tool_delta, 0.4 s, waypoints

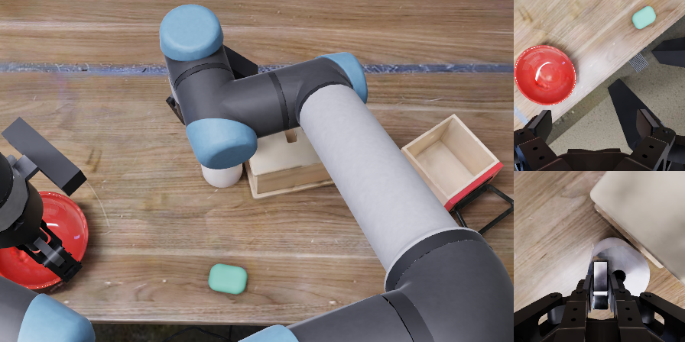R -80 938 465, 0 100 0, 82 0 -58, 16. L -253 737 226, 2 100 2, 76 0 -65, 85. Camera 1046, 0 92 40, 100 0 0

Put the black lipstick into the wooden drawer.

R499501448500500500484 L500500500
